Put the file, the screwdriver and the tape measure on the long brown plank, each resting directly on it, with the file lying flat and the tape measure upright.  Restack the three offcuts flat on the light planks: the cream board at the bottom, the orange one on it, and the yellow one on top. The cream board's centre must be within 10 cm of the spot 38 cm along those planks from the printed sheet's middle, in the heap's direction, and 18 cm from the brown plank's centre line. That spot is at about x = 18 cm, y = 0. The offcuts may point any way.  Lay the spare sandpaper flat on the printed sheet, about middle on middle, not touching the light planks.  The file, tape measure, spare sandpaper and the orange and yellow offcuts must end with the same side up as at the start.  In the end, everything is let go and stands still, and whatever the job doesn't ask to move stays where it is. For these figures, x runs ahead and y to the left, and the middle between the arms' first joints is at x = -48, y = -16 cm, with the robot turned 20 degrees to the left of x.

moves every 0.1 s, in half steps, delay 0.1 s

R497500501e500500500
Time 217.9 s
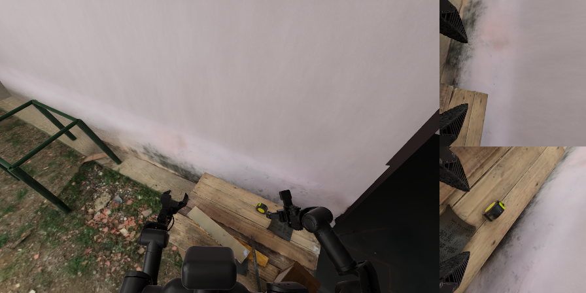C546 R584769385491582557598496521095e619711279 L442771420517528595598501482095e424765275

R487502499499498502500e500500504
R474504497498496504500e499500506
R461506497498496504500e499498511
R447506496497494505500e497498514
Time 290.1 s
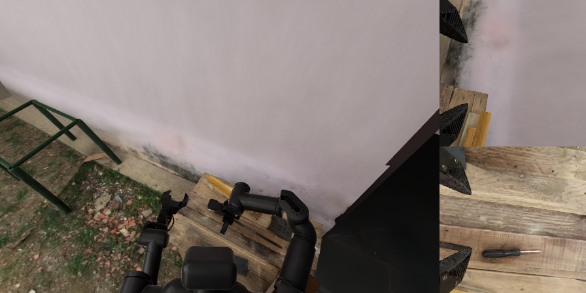C546 R511789370487598511534494594087e578685333 L442771420517528595598501482095e424765275

R517498432499498490500
R517500432499500490500
R517500432499500490500
R520502431499500490500
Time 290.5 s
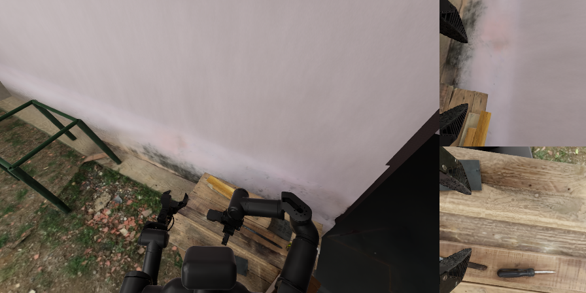C546 R514788356494599510534493594087e580685332 L442771420517528595598501482095e424765275

R522508432498500492500
R520510431499500493500
R521510434499500493500e506492497
R514508458
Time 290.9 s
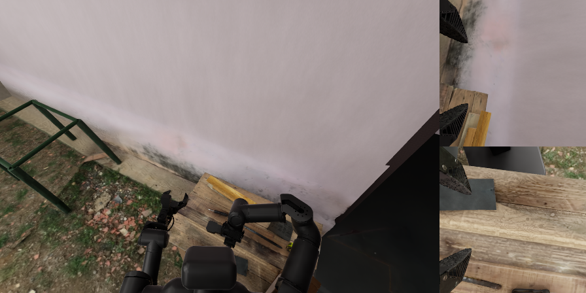C546 R518790342499600509533491594087e582685331 L442771420517528595598501482095e424765275

R514510471
R513514468499500497500
R512516461
R510514469499500497500
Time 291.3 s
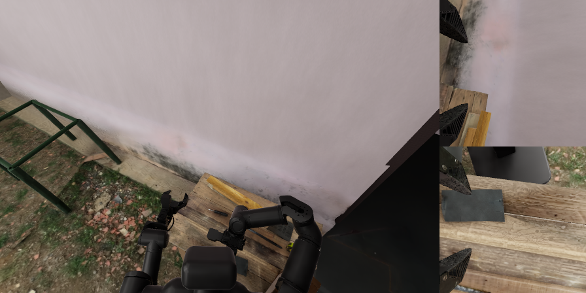C546 R520792335501600509533491594087e582685331 L442771420517528595598501482095e424765275

R509512475
R507510479
R505506487
R505506491
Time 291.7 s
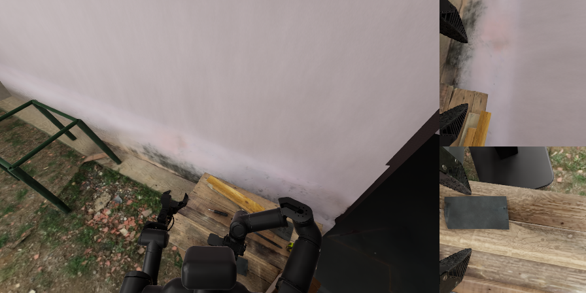C546 R521793330502600509532491594087e583686330 L442771420517528595598501482095e424765275

R505510491
R506512489
R507512488
R505510491
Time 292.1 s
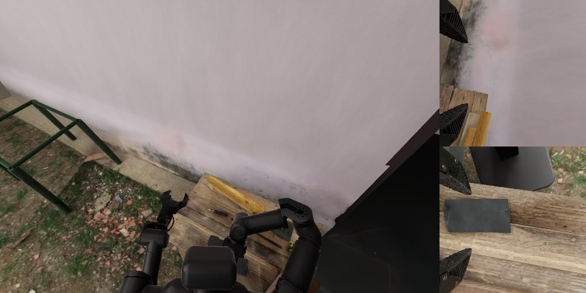C546 R522795328502600509532491594087e584688330 L442771420517528595598501482095e424765275

R505506496
R503504499
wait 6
R507528495499500497500
R513558489
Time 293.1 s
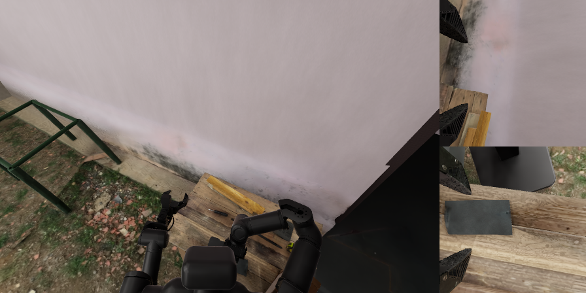C546 R522797328502600509532490594087e584689330 L442771420517528595598501482095e424765275

R510548485
R508544486
R504552497499502502500
R506550494
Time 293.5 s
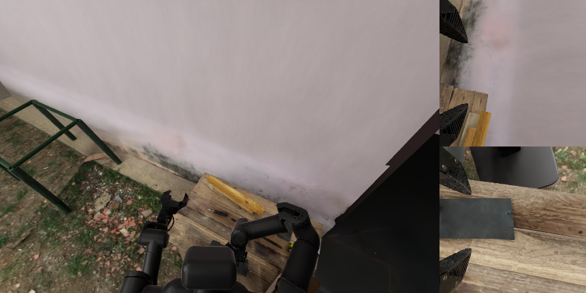C546 R524807327503599510532490594087e584695330 L442771420517528595598501482095e424765275

R504538493
R500516496498502499493
R500498496498500499493
R498492499500500500487
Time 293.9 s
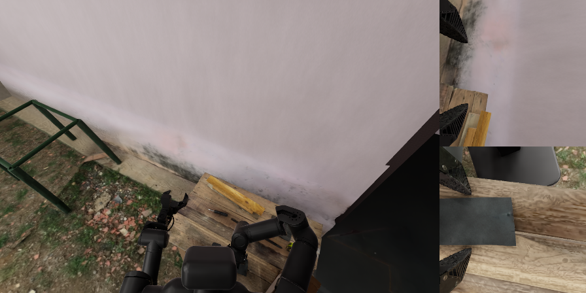C546 R525812326503600509533491594086e583699329 L442771420517528595598501482095e424765275

R499490502500500500489
R499490502500500500489
R500490504500500500492
R508492518503500499495
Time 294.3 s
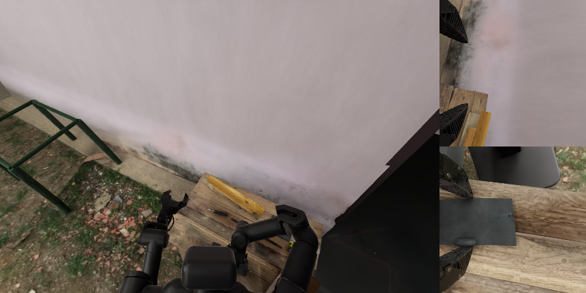C546 R525811326503600508533491594077e584698329 L442771420517528595598501482095e424765275

R514494533503500499495
R509500525500500500493
R502504513
R499498506500500500489
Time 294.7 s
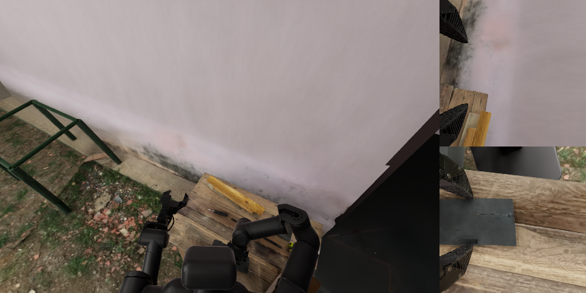C546 R527811329504600509533491594076e584697329 L442771420517528595598501482095e424765275

R499494502
R499490502503500499484
R498488504505500498486
R498488499505500498481
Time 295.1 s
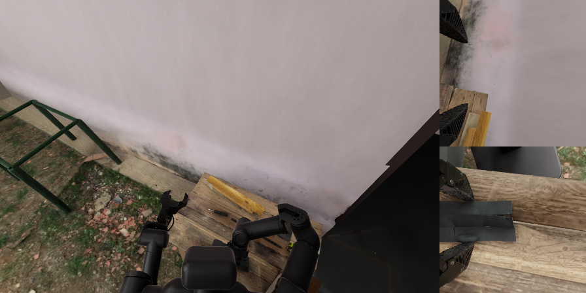C546 R527810330504599510533489594064e584697329 L442771420517528595598501482095e424765275

R498488499507500499486
R499490497503500499491
R502490496500500500495
R501478498
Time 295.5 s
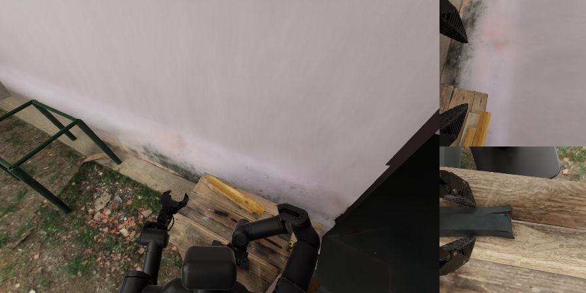C546 R526807330505599513533486593050e585695329 L442771420517528595598501482095e424765275

R500466500
R497452505
R496444507
R498464508
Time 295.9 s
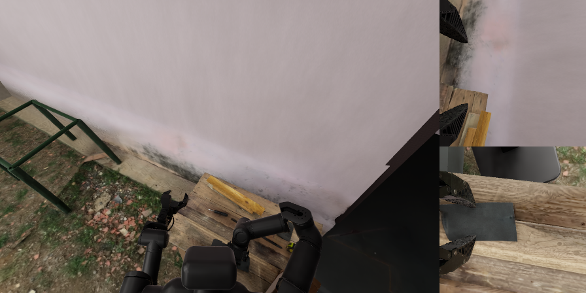C546 R527801329505599512533487593048e586692329 L442771420517528595598501482095e424765275

R498486508
hold
hold
hold
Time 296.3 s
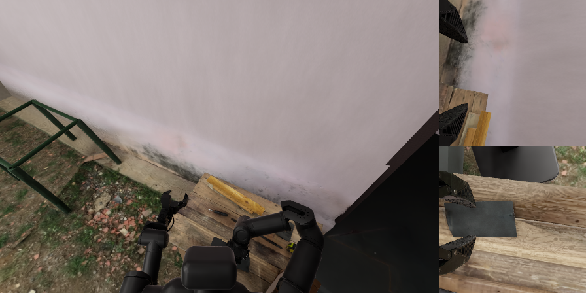C546 R526798329505599513533486593048e586689329 L442771420517528595598501482095e424765275

hold
hold
hold
hold
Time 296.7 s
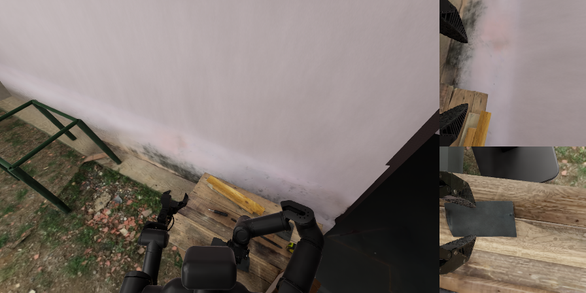C546 R526798330505599513533486593048e586689329 L442771420517528595598501482095e424765275

hold
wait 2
R502506501495500502540
R502514501489500503540
R503528504485500506533
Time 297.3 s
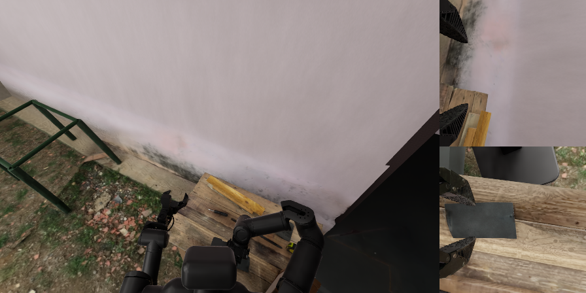C546 R526798329504599511532489594063e586690329 L442771420517528595598501482095e424765275

R502538501483500506516
R504526500489502503505
R503524499493502501500
R500526500492500502500
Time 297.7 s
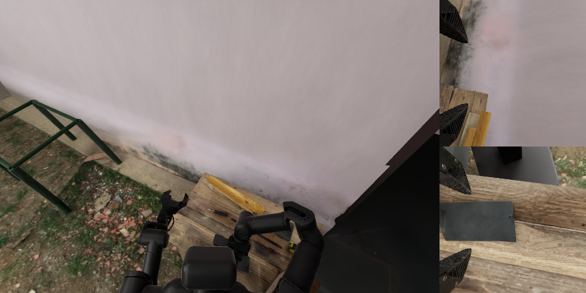C546 R527804330501600502532498595088e587693328 L442771420517528595598501482095e424765275

R500528500492500502500
R501520498495500502500
R501518498
R501516498
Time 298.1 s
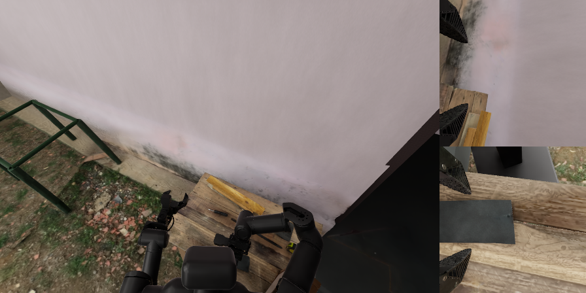C546 R527808330499600498532502595088e587695328 L442771420517528595598501482095e424765275

R501518498
R502516496
R502514496
R502512496
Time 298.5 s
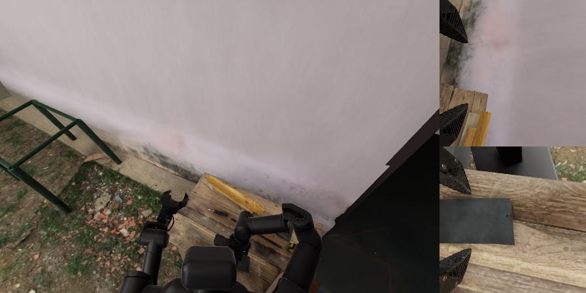C546 R527810330499600498532502595088e586697328 L442771420517528595598501482095e424765275

R501510498
R501506498
R501504498
R501502498
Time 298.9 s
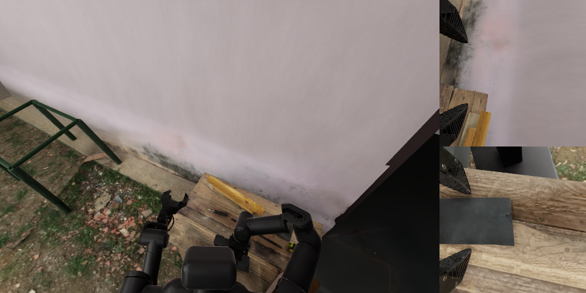C546 R527811330499600498532502595088e586697328 L442771420517528595598501482095e424765275

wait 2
R501500498497500501493
R503496499497500501493
R504494502500500500487
R501492503500500500489
R500496500506500497489
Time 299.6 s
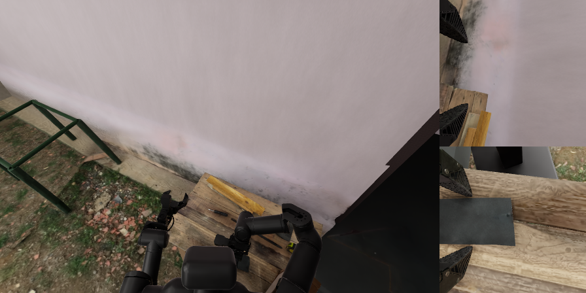C546 R527811330499600497532503595081e586697328 L442771420517528595598501482095e424765275

R500500500514500496492
R498504495514498496493
R499504493512498495495
R499498493508498498492
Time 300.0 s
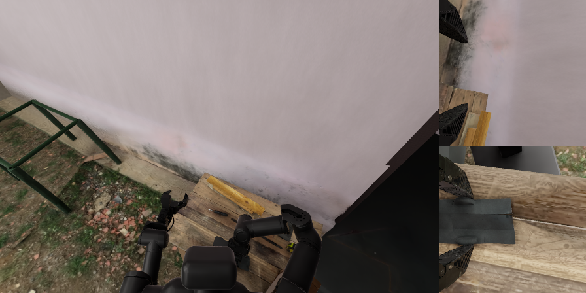C546 R527811331502600506532493594073e586698328 L442771420517528595598501482095e424765275

R498494492503498499493
R500492491501500498484
R502490496504500497486
R500488500505500498481
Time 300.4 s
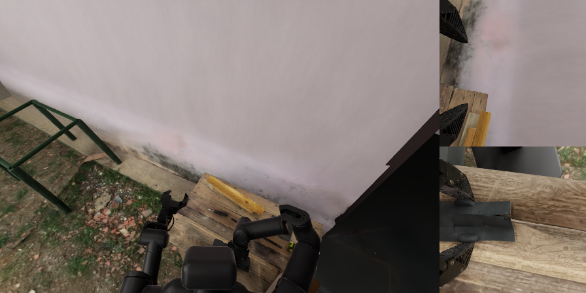C546 R527810330504599510532490594064e586698328 L442771420517528595598501482095e424765275

R500490500505500498486
R499494497503498499491
R499498497
hold
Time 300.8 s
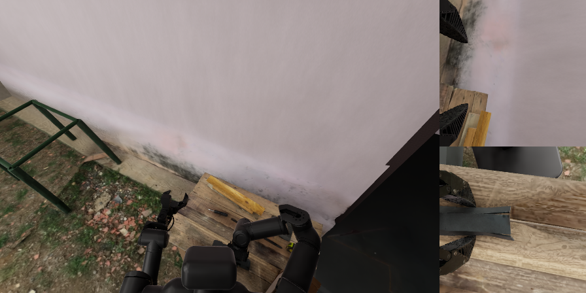C546 R527808330505599512532487594049e585697329 L442771420517528595598501482095e424765275

hold
hold
R498494499
R498488499
R500474500
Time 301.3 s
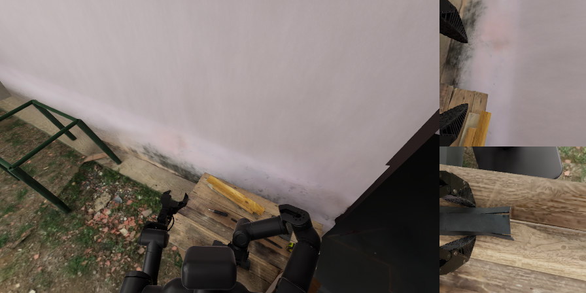C546 R527808330505599512531487594049e585696329 L442771420517528595598501482095e424765275

R498464504
R499452506
R499446506
R498464508
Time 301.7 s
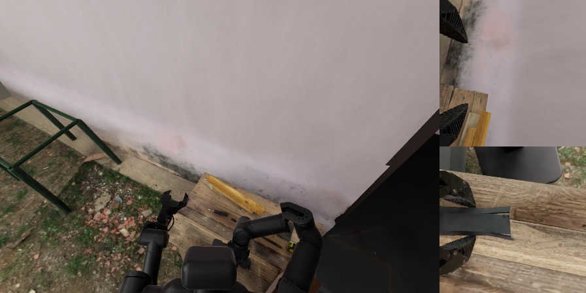C546 R527800329505599511531488594049e586692329 L442771420517528595598501482095e424765275

R498486508
hold
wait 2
R504484505
R508470507
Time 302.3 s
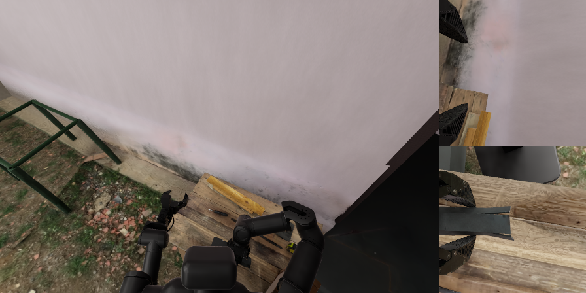C546 R527797330505599512531487594049e587689328 L442771420517528595598501482095e424765275

R526464523502502501500
R542464535499504502500
R548468542
R550476546501506503500
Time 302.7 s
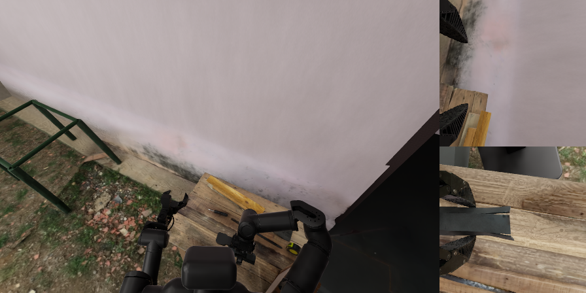C546 R534791333505599511531488594049e593685324 L442771420517528595598501482095e424765275

R555482546499506502500
R559484546499508502500
R537488532500506500500
R540492531499506502500e519480478
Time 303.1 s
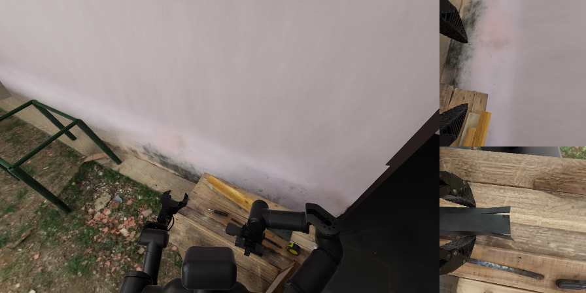C546 R544787342504599510534489593049e600683318 L442771420517528595598501482095e424765275

R549494539498506504500e523476474
R566490546500508500500
R543494530
R542498528497506501500
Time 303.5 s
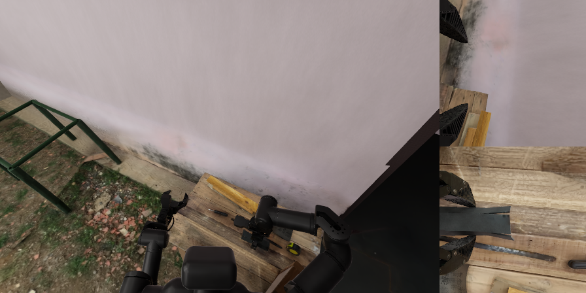C546 R553786349503600509537490592049e605680313 L442771420517528595598501482095e424765275

R555500533495506502500
R566498541497508501500e515480476
R543498526499506502500e507480488
R548498529498506499500
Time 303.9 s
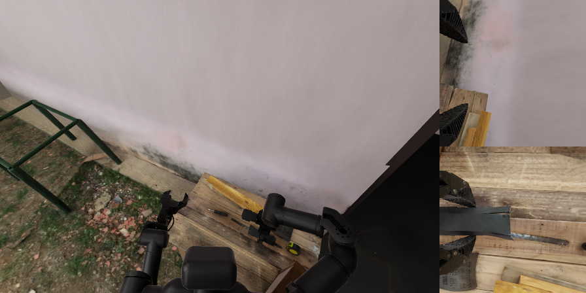C546 R563786355502600506540493591049e607678309 L442771420517528595598501482095e424765275

R556502535497506501500
R567504539497508501500
R546504523497506501500
R546506523498506499500
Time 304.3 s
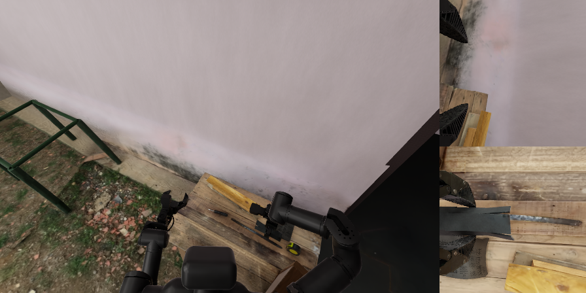C546 R573786361502600504544495590049e609677307 L442771420517528595598501482095e424765275

R554510530497506501500
R567514535497506501500
R547510522
R547518519497506501500
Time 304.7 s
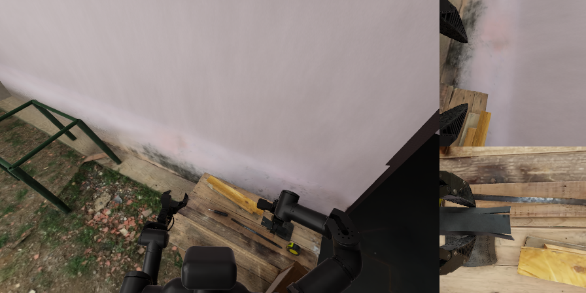C546 R583788367501600503546497589049e609677307 L442771420517528595598501482095e424765275

R553526525
R566534525496506498500
R543526513
R528532507
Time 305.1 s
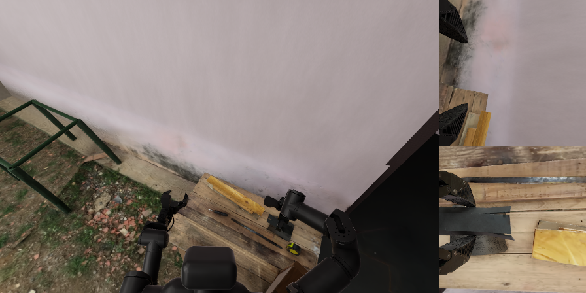C546 R593792372501600502549498587049e609680308 L442771420517528595598501482095e424765275

R522540505497502501500
R522542501
R518536501
R515528502
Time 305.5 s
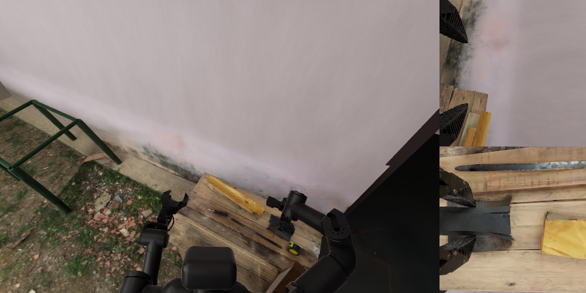C546 R597799374500600501550499587049e608683310 L442771420517528595598501482095e424765275

R512522502
R507518499
R504518497
R503518499
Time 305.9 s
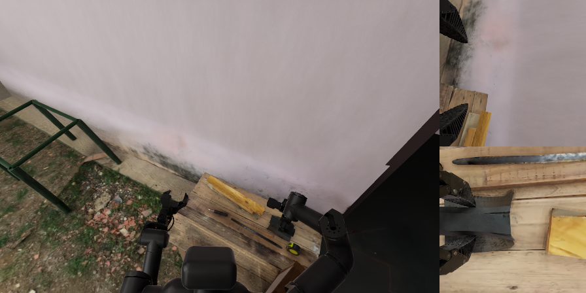C546 R599803374500600501550499587049e607685311 L442771420517528595598501482095e424765275

R503516499
R500514500
R499510502499502502540
R499506502499502502540
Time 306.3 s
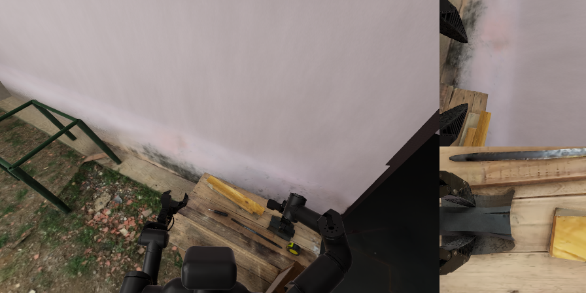C546 R599806374501600500550499587052e607686311 L442771420517528595598501482095e424765275

R502502501500500500534
R500500500500500500517
R500500500500500500506
hold
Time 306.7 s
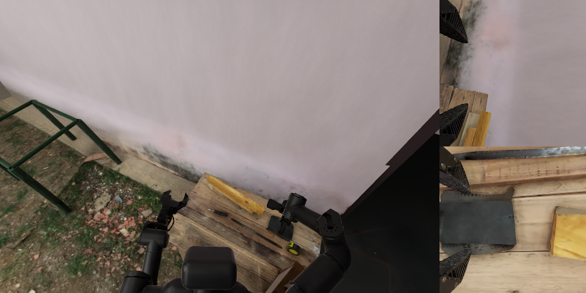C546 R599806374500600500551500586090e607687312 L442771420517528595598501482095e424765275

hold
hold
hold
R497486501
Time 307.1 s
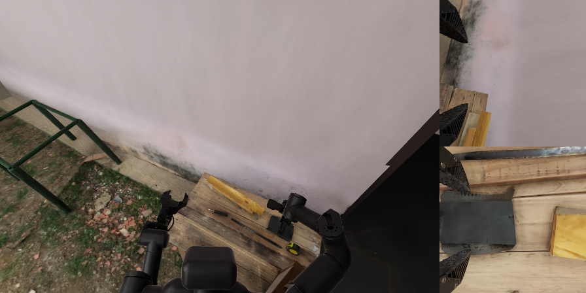C546 R599806374500600500551500586090e607687311 L442771420517528595598501482095e424765275

R497472501
R503438495
R510414485
R515404476
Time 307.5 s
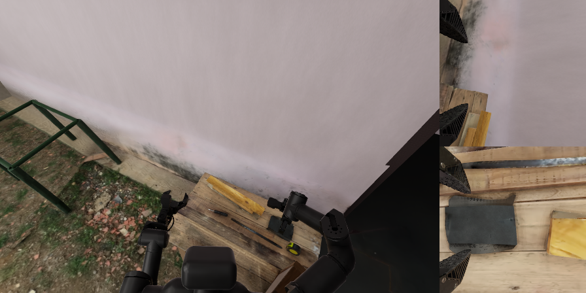C546 R599798373500600499550500586090e609683309 L442771420517528595598501482095e424765275

R517406466
R514432471
R510454482
R505480491
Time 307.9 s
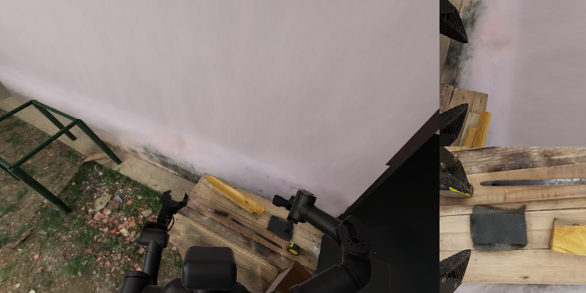C546 R602783367500600500550500586090e614676299 L442771420517528595598501482095e424765275

R504492497
hold
hold
hold
